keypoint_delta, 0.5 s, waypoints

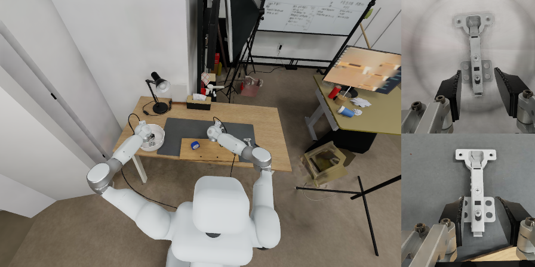R 171 1103 890, 22 77 60, 95 -4 -30, 34. L -374 1076 779, -12 90 41, 96 1 28, 34. Camera 1162, 2 79 62, 100 -2 0

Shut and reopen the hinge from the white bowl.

R500500500504499499496500502 L498552505496493512504495514
